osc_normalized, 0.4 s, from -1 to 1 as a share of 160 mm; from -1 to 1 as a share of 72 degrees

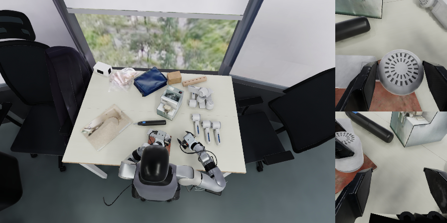R 266 -138 93, 70 58 -42, 68 -71 17, 66. L 253 -35 80, 71 -38 -59, -37 -92 14, 55. Camera -177 -44 1176, 49 1 -87, 6 -100 2

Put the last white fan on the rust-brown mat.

[0.003, 0.001, -0.001, 0.000, 0.001, -0.001, -0.64, 0.002, -0.001, 0.001, -0.001, 0.001, -0.001, 0.65]
